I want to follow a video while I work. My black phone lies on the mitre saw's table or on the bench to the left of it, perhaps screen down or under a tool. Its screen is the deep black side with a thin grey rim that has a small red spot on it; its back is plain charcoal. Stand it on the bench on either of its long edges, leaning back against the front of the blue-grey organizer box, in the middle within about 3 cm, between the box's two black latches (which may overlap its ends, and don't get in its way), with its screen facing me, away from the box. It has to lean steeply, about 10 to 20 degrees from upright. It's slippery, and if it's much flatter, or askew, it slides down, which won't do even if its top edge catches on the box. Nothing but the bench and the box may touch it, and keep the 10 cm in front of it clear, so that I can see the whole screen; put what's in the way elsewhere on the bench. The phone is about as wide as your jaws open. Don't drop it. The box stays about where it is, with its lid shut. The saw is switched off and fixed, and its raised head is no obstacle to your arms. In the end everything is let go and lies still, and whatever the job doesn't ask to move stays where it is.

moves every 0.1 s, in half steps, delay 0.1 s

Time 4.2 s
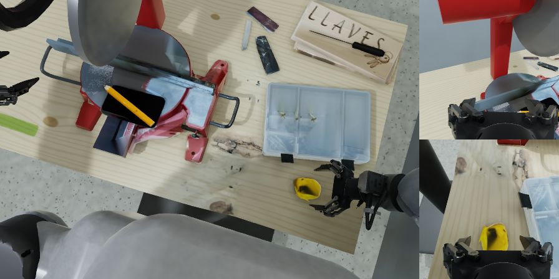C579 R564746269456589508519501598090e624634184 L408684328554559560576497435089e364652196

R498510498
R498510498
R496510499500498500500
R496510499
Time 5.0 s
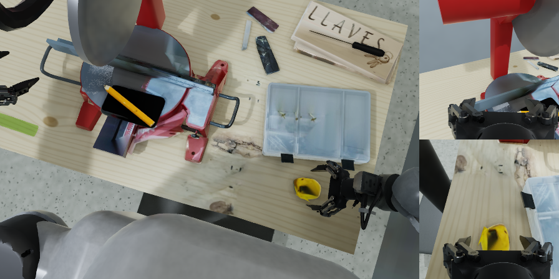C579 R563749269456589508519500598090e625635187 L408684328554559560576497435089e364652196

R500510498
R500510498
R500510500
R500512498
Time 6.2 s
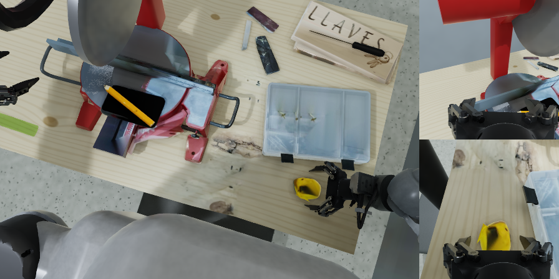C579 R563754269456589508519500598090e625636190 L408684328554559560576497435089e364652196

R500510498
R500510498
R500510498
R500510498
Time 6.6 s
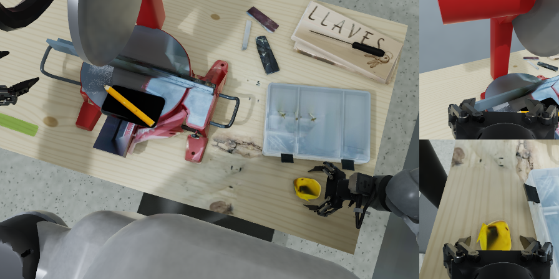C579 R563755269456589508519500598090e626636191 L408684328554559560576497435089e364652196

R500508498
R500508498
R500508498
R500510498
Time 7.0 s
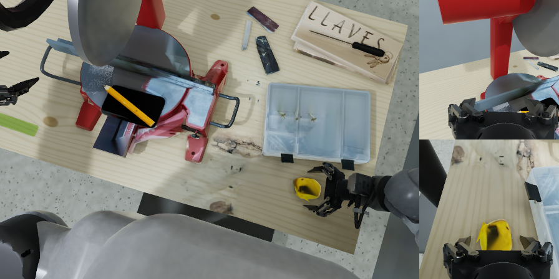C579 R563757269456589508519500598090e626636191 L408684328554559560576497435089e364652196

R500510498
R500508498
R500508498
R500508498
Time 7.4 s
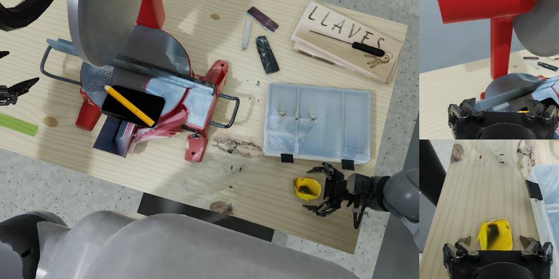C579 R563758269456589508519500598090e626637192 L408684328554559560576497435089e364652196

R500510498
R500510498
R498508498
R498508498
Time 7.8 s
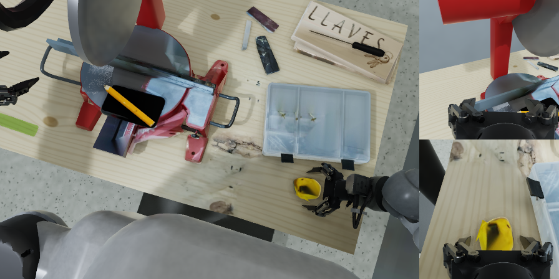C579 R563759269456589508519500598090e626637193 L408684328554559560576497435089e364652196

R500510498
R500500500
R500500500
R500498500
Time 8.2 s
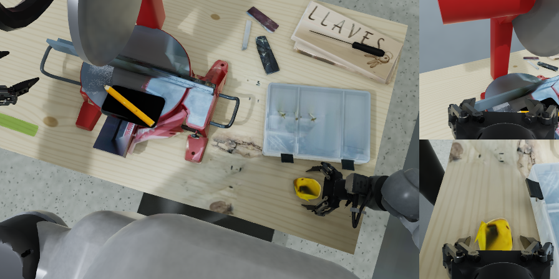C579 R563760269456589508518500598091e626637194 L408684328554559560576497435089e364652196

hold
hold
R500498500
R500496500
R500496500502500500460
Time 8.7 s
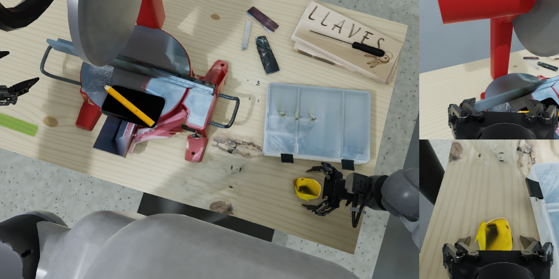C579 R563760269456589508519501598091e626637194 L408684328554559560576497435089e364652196

R500496500502500502460
R502498498500500500460
R500500500
R500500500
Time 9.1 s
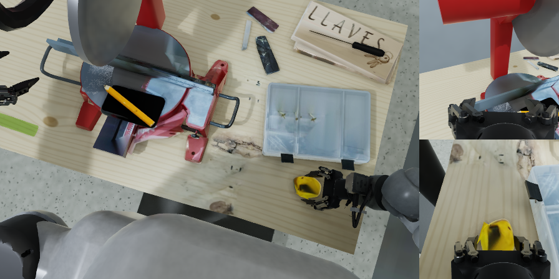C579 R563758269456589508518500598064e626637193 L408684328554559560576497435089e364652196

hold
R500500500500500500514
R500488500500500500460
R500476500500500500460
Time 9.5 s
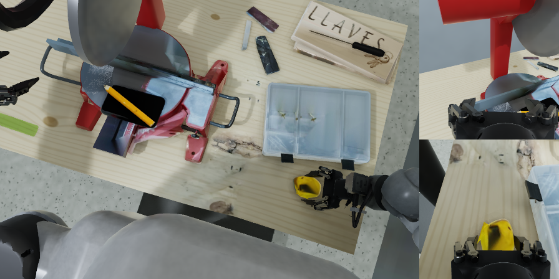C579 R563758269456589508518500598065e626637193 L408684328554559560576497435089e364652196

R481456505502500500460
R461444512502500500460
R465458511502500502460
R487482508
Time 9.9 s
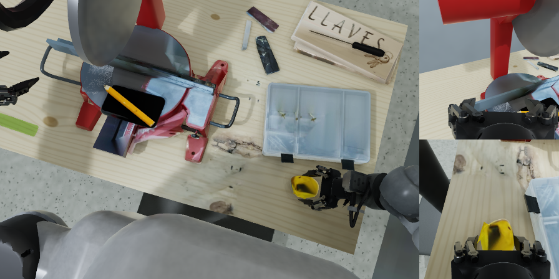C579 R559751269456590507518501598064e626636191 L408684328554559560576497435089e364652196

R501496504
R499496504
R499498504
R499496504
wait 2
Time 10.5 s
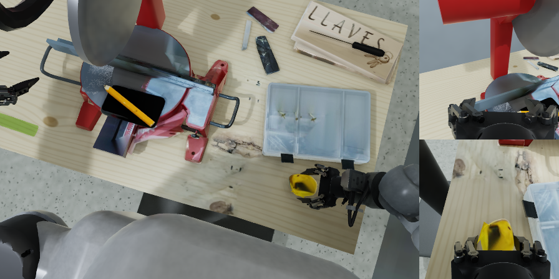C579 R558750270456590508519500598064e626636191 L408684328554559560576497435089e364652196

hold
hold
R484506504500496500490e503506520
R444518515498486498490e508522568
R388532523498476498490e508544622
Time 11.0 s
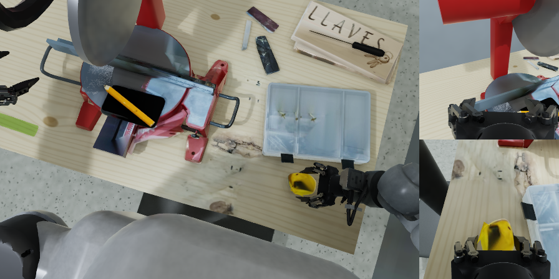C579 R556751271457590507517500598064e626637194 L408684328554559560576497435089e364652196

R344534523500468502490e498564650
R334526511501470504490e485570640
R373514501501478504490e482556598
R435506496499488504490e489528546
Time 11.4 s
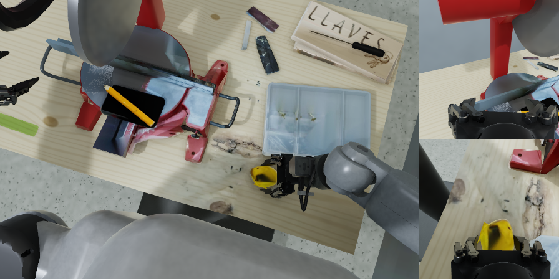C579 R531756276456590501501500600064e626646216 L408684328554559560576497435089e364652196

R481504497
R498504498
hold
hold
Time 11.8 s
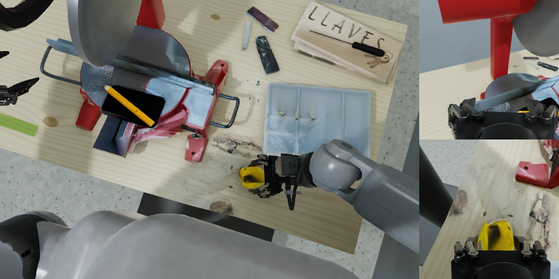C579 R526756275455589499498500600064e624650221 L408684328554559560576497435089e364652196

hold
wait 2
R500508500
R500514500
R500510500500500500519
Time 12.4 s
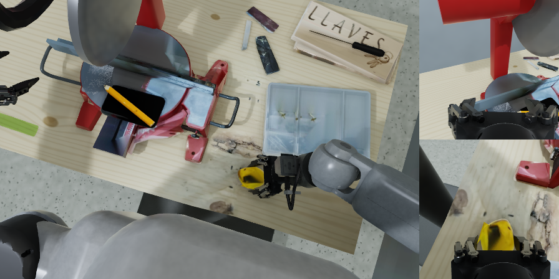C579 R525757275455589499498500600064e624650222 L408684328554559560576497435089e364652196

R500504498500500500519
R500502498500500500517
R500502498500500500505
hold
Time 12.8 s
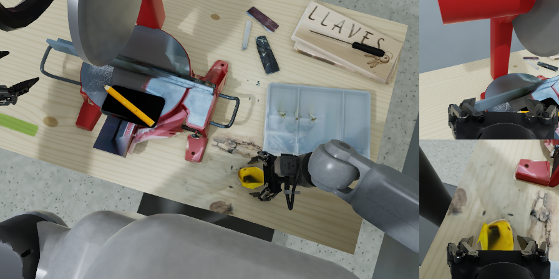C579 R526758275455589499498500600082e624650222 L408684328554559560576497435089e364652196

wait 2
R500466498
R500428498
R504404512502500502460
R507398519504500499460
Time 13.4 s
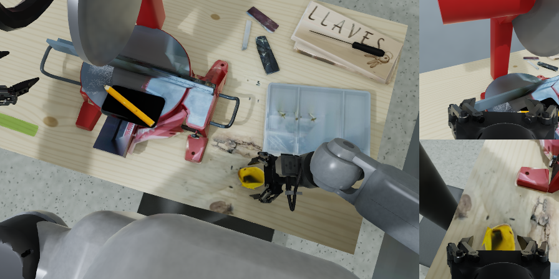C579 R525750274455589497497502600077e625648220 L408684328554559560576497435089e364652196

R509438519504500499468
R502476512504500499487
R504496501
R502496502
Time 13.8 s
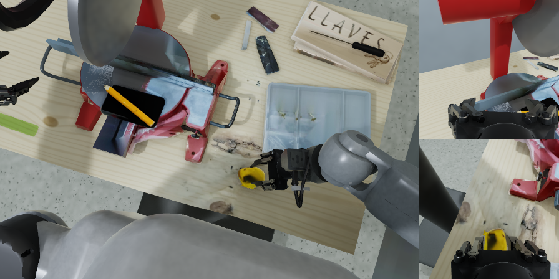C579 R526740276455589498497500600040e626644218 L408684328554559560576497435089e364651196

hold
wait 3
L505502503500502500500e497500507
L522508509500510502500e487496522
L543516518503522506500e473492547
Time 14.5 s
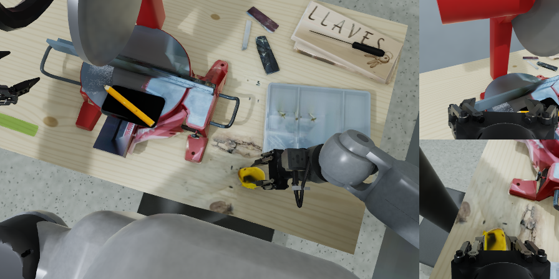C579 R526739276455590499497500600040e626644218 L409684328555559559575497434089e363651198

L562524523503534508500e464488572
L578534523502542512500e459484593
L590544519502550514500e458480611
L601554511502558516500e463474629
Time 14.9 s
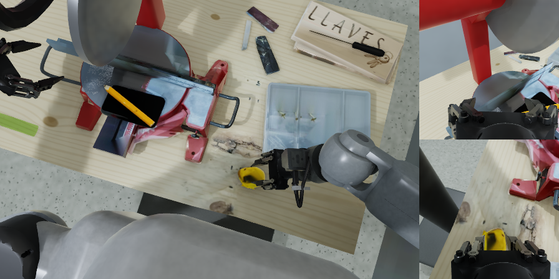C579 R526739276455590499497500600040e626644218 L423690332564562545555504416089e356648213

L599564499501562518500e472468640
L595570488499566520500e483464646
L584576477500566524500e498460648
L568578470500566526500e511456644
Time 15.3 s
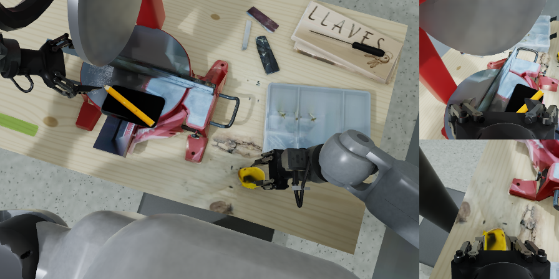C579 R526739276455590499497500600040e626644218 L443703330568572514510510401089e352641242

L551576462498566525500e523456638
L533574461498562527500e533456628
L515568465498556527500e539462613
L502554471497550523500e543462597
